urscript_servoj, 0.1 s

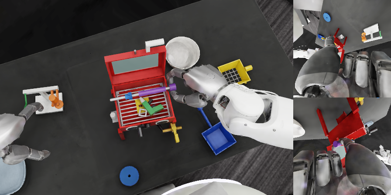R joints 36 -60 29 115 -98 -9 -30, 465 -120 175, 32 50 -80, -94 25 -22, 18, tips -48 -82 196, -44 -105 196, -24 -75 100, -4 -78 94, 14 -85 84. L joints 91 -80 5 112 -89 41 -3, 440 250 280, -2 -21 -98, 99 -11 0, 96, tips -63 45 199, -65 159 197, -22 76 100, -2 78 94, 15 87 84. Camera 225 53 964, 29 -11 -95, -37 -93 0
servoj([0.6370, -1.0425, 0.5032, 2.0146, -1.7118, -0.1535, -0.5313]) # right
rq_move(206) # right
set_thumb([-0.048, -0.082, 0.196]) # right
set_index([-0.044, -0.105, 0.196]) # right
set_middle([-0.024, -0.075, 0.100]) # right
set_ring([-0.004, -0.078, 0.094]) # right
set_little([0.014, -0.085, 0.084]) # right
servoj([1.5886, -1.3893, 0.0863, 1.9488, -1.5479, 0.7206, -0.0448]) # left
rq_move(0) # left
set_thumb([-0.063, 0.045, 0.199]) # left
set_index([-0.065, 0.159, 0.197]) # left
set_middle([-0.022, 0.076, 0.100]) # left
set_ring([-0.002, 0.078, 0.094]) # left
set_little([0.015, 0.087, 0.084]) # left

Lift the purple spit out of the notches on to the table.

servoj([0.6789, -1.0773, 0.5412, 2.0702, -1.6560, -0.1009, -0.5628]) # right
rq_move(242) # right
